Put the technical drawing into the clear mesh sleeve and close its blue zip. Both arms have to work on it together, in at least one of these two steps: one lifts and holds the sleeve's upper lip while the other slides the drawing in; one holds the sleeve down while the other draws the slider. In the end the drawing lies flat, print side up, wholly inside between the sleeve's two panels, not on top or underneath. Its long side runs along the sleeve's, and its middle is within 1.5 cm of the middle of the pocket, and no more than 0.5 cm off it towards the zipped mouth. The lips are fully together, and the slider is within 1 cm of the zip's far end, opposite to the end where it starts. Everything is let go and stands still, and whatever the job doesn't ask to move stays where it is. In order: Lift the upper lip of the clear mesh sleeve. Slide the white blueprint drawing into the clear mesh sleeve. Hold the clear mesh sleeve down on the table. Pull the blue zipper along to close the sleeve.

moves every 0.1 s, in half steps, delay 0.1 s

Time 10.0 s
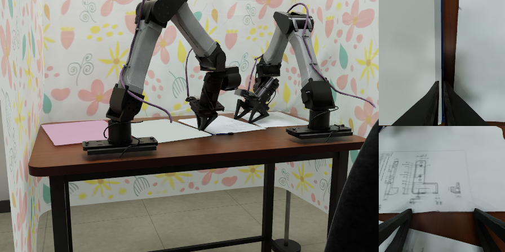C512 R555574633437570467454500589090 L516572586480593532587501550006

R507508497501498492500
R507510497501498492500
R507510497501498492500
R507508497501498494500 L500498498500500500493
R507508497501498494500 L500498498500500500493
R507508497501498494500 L500500498500500500495
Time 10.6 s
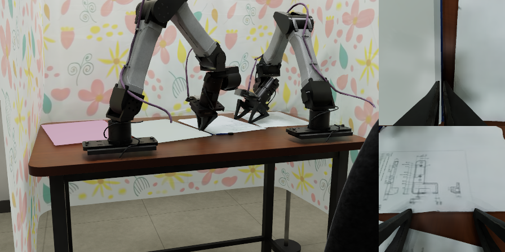C512 R555574633437570467454500589090 L516572586480593532587501549005

R507508497501498492500
R507510497501498492500
R507510497501498492500 L501496496509500505496
R507508497501498494500 L503492494520502513496
R507508497501498494500 L501488492529502519496
R507508497501498494500 L498486488537504522496
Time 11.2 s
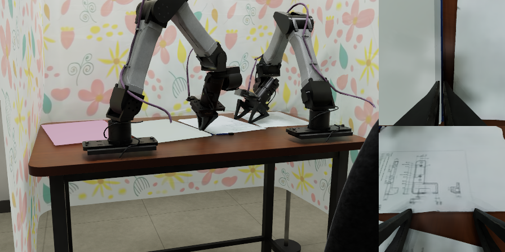C512 R555574633437570467454500589090 L517571585479591536588502548005

R507508497501498492500 L491486491539502522496
R507510497501498492500 L486486496539500520496
R507510497501498492500 L486488500534500517496
R507508497501498494500 L486494498533500519496
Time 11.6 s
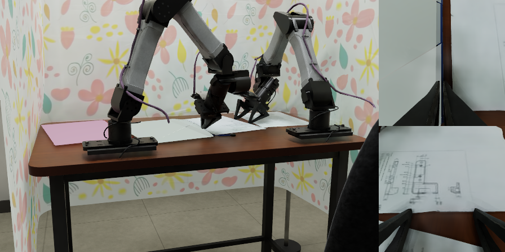C512 R555574633437570467454500589090 L518568582473582551589501545005

R507508497501498494500 L486500498533500519496
R507508497501498492500 L486502500528498516496
R507508497501498492500 L485506504518496513496
R507508497501498492500 L485510506511496510496
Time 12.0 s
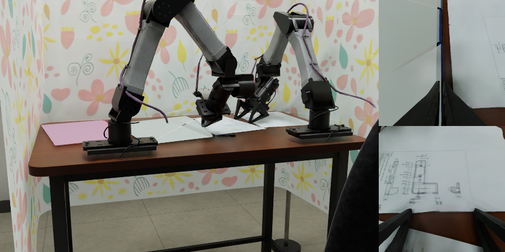C512 R555574633437570467454500589090 L518567581470575560590501544004

R507508497501498494500 L485512506509496509496
R507508497501498494500 L485512506509496509496
R507508497501498492500 L485512506509496509496
R507510497501498492500 L487510504507498507496
